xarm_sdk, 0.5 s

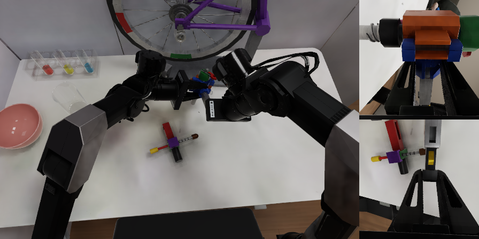R 330 -110 169, 24 29 -93, 5 -96 -29, 15. L 432 -91 135, 13 -93 -35, 31 -29 91, 30. Camera 87 -3 696, 42 -3 -91, -7 -100 0
right.set_servo_cartesian([330.3, -110.4, 169.4, -162.9, -14.0, -1.3])
right.set_gripper_position(132)
left.set_servo_cartesian([432.2, -91.0, 134.6, 110.9, 14.2, 13.3])
left.set_gripper_position(258)

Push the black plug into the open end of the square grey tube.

right.set_servo_cartesian([344.0, -109.2, 165.7, -162.9, -13.5, -0.3])
right.set_gripper_position(0)
left.set_servo_cartesian([432.2, -90.9, 135.1, 110.9, 14.3, 13.1])
left.set_gripper_position(0)
